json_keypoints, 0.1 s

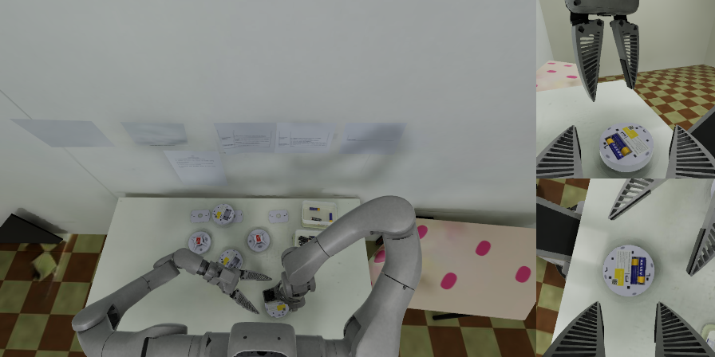R 174 -79 132, -1 1 -100, 97 25 0, 70. L 184 19 107, -32 -88 -35, -94 34 -1, 119. Camera 38 -21 1296, 48 3 -87, 3 -100 -1
{"right": {"points": [175.0, -80.4, 252.1, 130.5, -90.1, 132.3, 217.4, -67.2, 131.9]}, "left": {"points": [222.2, 124.8, 148.6, 119.1, 42.2, 106.6, 249.6, -4.8, 107.8]}}

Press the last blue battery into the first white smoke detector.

{"right": {"points": [175.6, -80.5, 253.7, 129.7, -90.0, 134.0, 219.1, -66.9, 133.5]}, "left": {"points": [222.4, 125.7, 151.5, 118.7, 43.4, 109.7, 250.0, -4.0, 110.6]}}
